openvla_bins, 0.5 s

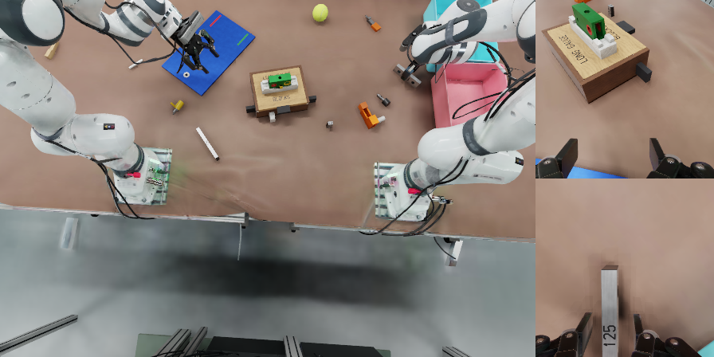R 599 -446 1135, 0 21 98, 70 -69 15, 42. L -216 -441 1028, 60 46 65, -45 87 -20, 73. Camera 1035, 0 -22 -98

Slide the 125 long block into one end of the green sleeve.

128 128 128 128 128 128 125 128 128 128 128 128 128 222
